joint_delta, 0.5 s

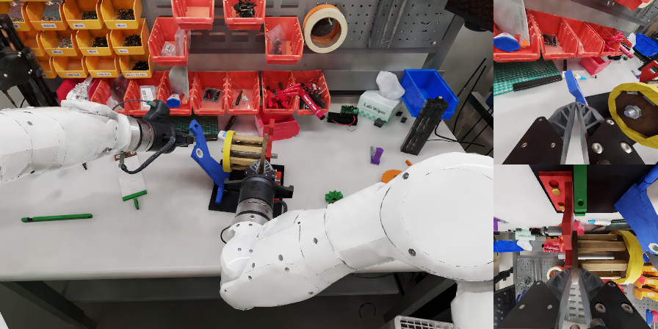R joints 32 -98 -45 -107 -46 50 78, 555 49 166, 98 -4 -19, 4 100 1, 9. L joints -48 -63 92 -81 -151 8 -32, 634 241 138, 64 -45 -63, -34 -89 29, 0. Camera 85 38 672, 67 7 -74, 10 -99 0

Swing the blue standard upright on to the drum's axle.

R500500500500500500500491 L488490493489491507511500
